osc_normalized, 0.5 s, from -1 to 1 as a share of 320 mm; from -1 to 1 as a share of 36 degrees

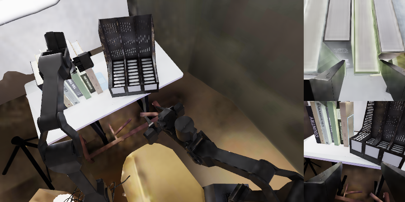R 306 65 163, 70 67 -25, 69 -72 -1, 56. L 477 405 222, 54 32 -78, 51 -86 0, 48. Camera 1 49 798, 49 3 -87, 1 -100 -2

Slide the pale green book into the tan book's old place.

[0.000, 0.000, 0.000, 0.000, 0.000, 0.000, -0.31, -0.042, -0.025, 0.026, 0.000, 0.000, 0.000, -0.05]
